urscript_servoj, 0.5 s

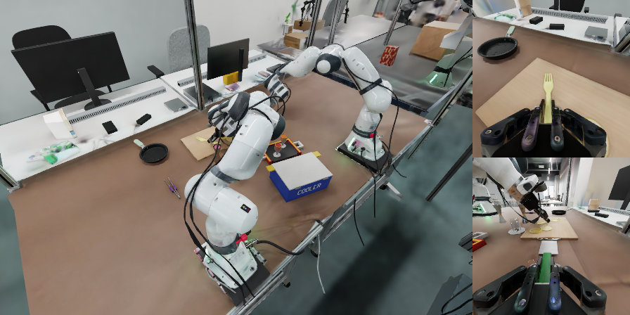R joints 22 49 -9 -99 97 115 -145, 604 -158 28, 5 92 -39, 100 -5 -1, 20. L joints -74 52 39 -104 18 159 -95, 607 162 30, 58 30 -76, 46 -89 0, 15. Camera -352 753 964, 55 -46 -70, -64 -77 0
servoj([0.3838, 0.8637, -0.1500, -1.7259, 1.6852, 2.0004, -2.5322]) # right
rq_move(194) # right
servoj([-1.2868, 0.9136, 0.6838, -1.8205, 0.3091, 2.7676, -1.6544]) # left
rq_move(209) # left

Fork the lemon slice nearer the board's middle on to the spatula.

rq_move(255) # right
servoj([-1.2491, 0.7784, 0.6480, -1.8855, 0.3091, 2.7661, -1.5471]) # left
rq_move(255) # left
